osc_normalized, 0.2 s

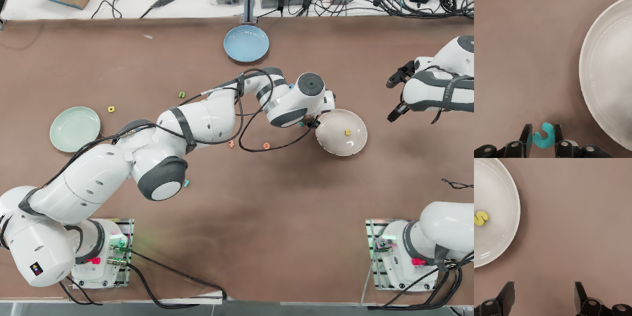R 426 -522 131, 0 0 -100, 64 -77 0, 60. L 438 -202 49, 19 -14 -97, -64 -77 -1, 23. Camera -53 29 1036, 33 2 -94, 0 -100 -2

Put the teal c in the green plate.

[0.000, 0.000, 0.000, 0.000, 0.000, 0.000, -0.40, -0.007, 0.059, 0.056, 0.000, 0.000, 0.000, 1.00]
